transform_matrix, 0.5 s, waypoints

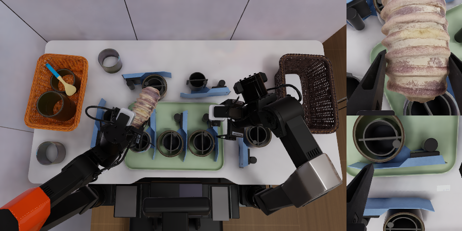R 262 -138 174, 3 45 -89, 100 -6 0, 90. L 282 128 139, 70 -36 -62, -45 -89 0, 59. Camera 145 4 847, 20 1 -98, 1 -100 -1
right matrix: 0.055 0.998 0.032 0.262 0.893 -0.063 0.445 -0.138 0.446 0.004 -0.895 0.174; gripper: 0.090
left matrix: 0.552 -0.451 0.702 0.282 -0.277 -0.893 -0.355 0.128 0.787 0.002 -0.617 0.139; gripper: 0.059

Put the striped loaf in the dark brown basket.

right matrix: 0.000 1.000 0.001 0.257 0.898 0.000 0.439 -0.125 0.439 0.001 -0.898 0.173; gripper: 0.091
left matrix: 0.347 -0.831 0.434 0.267 -0.517 -0.556 -0.651 0.051 0.783 0.002 -0.623 0.129; gripper: 0.018
